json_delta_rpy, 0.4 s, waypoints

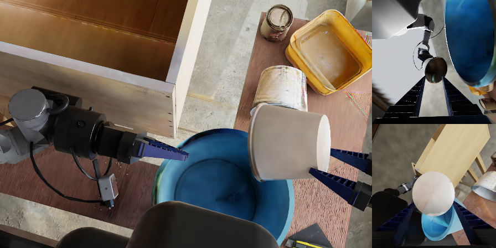R 291 -198 363, 23 93 -28, 57 -36 -74, 99. L 242 39 320, -3 -100 1, 27 -2 -96, 45. Camera 133 2 1083, 22 6 -97, 26 -97 0

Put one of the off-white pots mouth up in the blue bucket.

{"right": {"position": {"x": -48.6, "y": 38.4, "z": -7.1}, "rotation": {"roll": 23.6, "pitch": 2.6, "yaw": 5.2}, "grip": 0.56}, "left": {"position": {"x": -0.4, "y": -0.8, "z": 0.0}, "rotation": {"roll": 0.3, "pitch": 0.0, "yaw": -0.2}, "grip": 0.43}}
